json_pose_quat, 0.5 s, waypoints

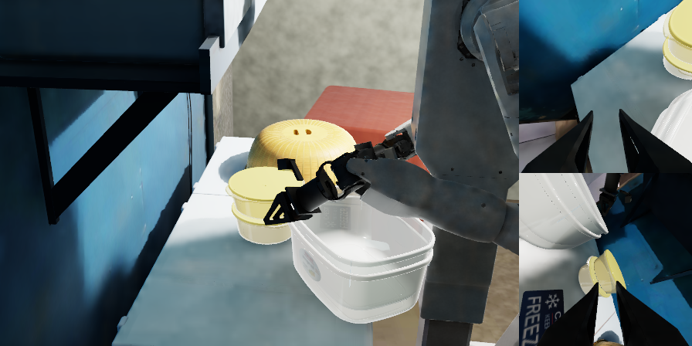R 293 -149 162, 64 77 -5, 38 -26 89, 27. L 441 238 211, 76 -8 -64, -41 -83 -39, 40. Camera 266 1472 916, 15 -89 -43, -99 -16 0
{"right": {"position": [0.293, -0.149, 0.162], "rotation": [0.074, 0.401, 0.603, 0.686], "gripper": 0.027}, "left": {"position": [0.441, 0.238, 0.211], "rotation": [0.088, -0.861, 0.281, -0.415], "gripper": 0.040}}

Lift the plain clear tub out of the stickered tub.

{"right": {"position": [0.255, -0.110, 0.146], "rotation": [0.064, 0.148, 0.754, 0.637], "gripper": 0.026}, "left": {"position": [0.405, 0.155, 0.240], "rotation": [-0.143, -0.820, 0.441, -0.336]}}
